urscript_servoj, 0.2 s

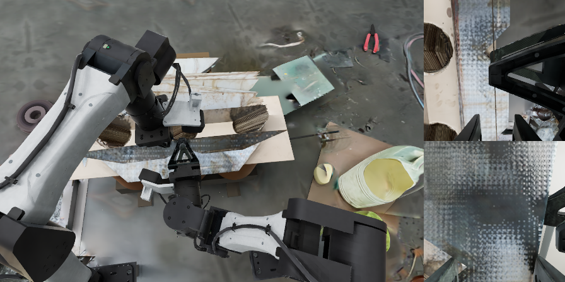R joints 67 96 29 57 66 -82, 273 2 159, 100 1 -7, 7 2 100, 55. L joints -31 108 108 -88 12 58, 285 38 201, -7 -20 -98, -100 0 7, 24. Camera 50 -9 724, 38 -10 -92, -12 -99 6
servoj([1.1705, 1.6777, 0.5013, 0.9975, 1.1520, -1.4283]) # right
rq_move(113) # right
servoj([-0.5413, 1.8819, 1.8919, -1.5431, 0.2072, 1.0163]) # left
rq_move(192) # left

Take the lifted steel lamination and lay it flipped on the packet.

rq_move(129) # right
servoj([-0.5457, 1.8538, 1.8144, -1.4938, 0.2059, 1.0017]) # left
rq_move(193) # left
